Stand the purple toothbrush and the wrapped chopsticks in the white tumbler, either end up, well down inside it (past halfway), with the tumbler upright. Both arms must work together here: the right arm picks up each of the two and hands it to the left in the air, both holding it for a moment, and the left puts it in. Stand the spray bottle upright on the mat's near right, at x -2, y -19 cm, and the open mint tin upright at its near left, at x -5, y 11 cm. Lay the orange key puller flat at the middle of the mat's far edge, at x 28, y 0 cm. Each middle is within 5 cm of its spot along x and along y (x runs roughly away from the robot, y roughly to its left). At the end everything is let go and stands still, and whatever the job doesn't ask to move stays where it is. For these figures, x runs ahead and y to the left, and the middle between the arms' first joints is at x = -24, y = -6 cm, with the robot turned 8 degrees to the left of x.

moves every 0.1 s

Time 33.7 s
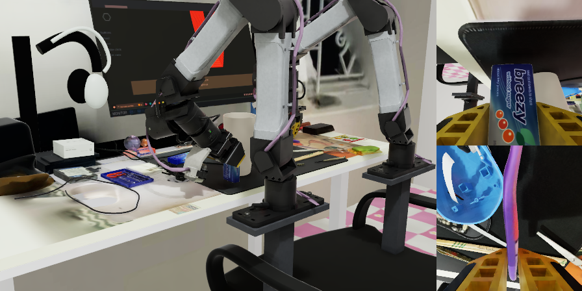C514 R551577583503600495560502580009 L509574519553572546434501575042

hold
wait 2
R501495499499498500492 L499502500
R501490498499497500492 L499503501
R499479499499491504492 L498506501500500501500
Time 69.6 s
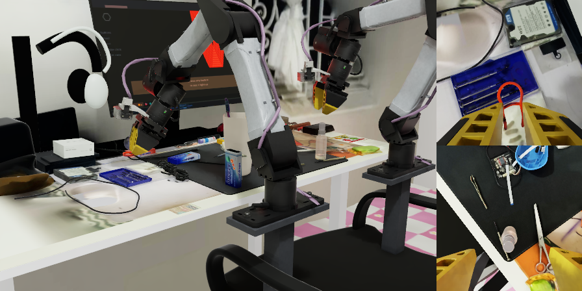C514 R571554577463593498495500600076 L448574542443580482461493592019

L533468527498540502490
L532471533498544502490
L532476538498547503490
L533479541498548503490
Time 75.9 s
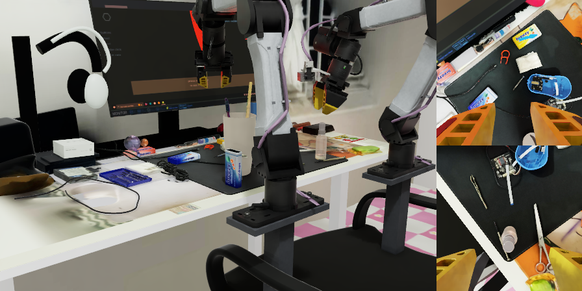C514 R571554577463593498495500600076 L498538580500586551600498504036

L502494485497497501500
L501493488498498502500
L501492490
L501492490
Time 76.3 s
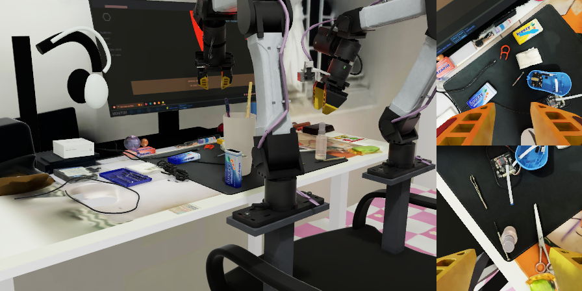C514 R571554577463593498495500600076 L499538578499587549600498506036

L501491492
L500493494
L500498497
L500503499
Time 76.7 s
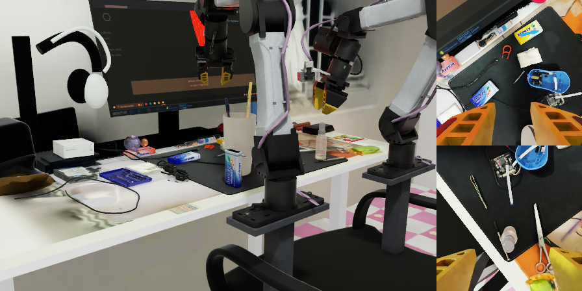C514 R571554577463593498495500600076 L499535577497586550600500507036

L500504500
L500504500
L500504500
L500504500
L500504500
L500503501
L500502501
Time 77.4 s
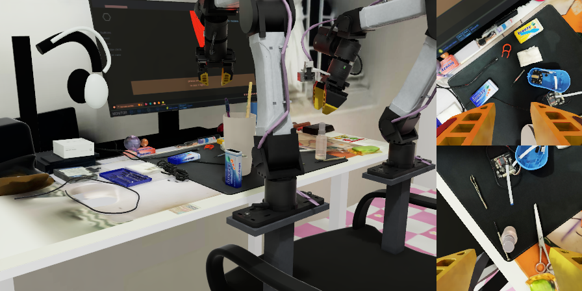C514 R571554577463593498495500600076 L499536576497587550600500507036

L500502501
L500502501
L500502501
L500502501
L500502501
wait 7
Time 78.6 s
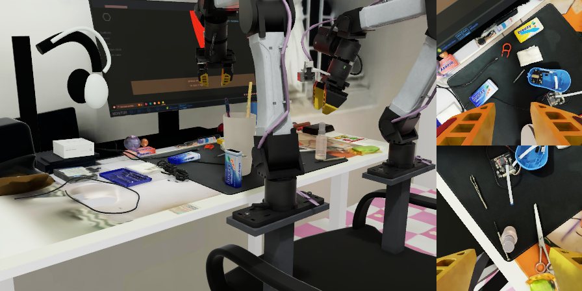C514 R571554577463593498495500600076 L499536576497587549600499507036

done
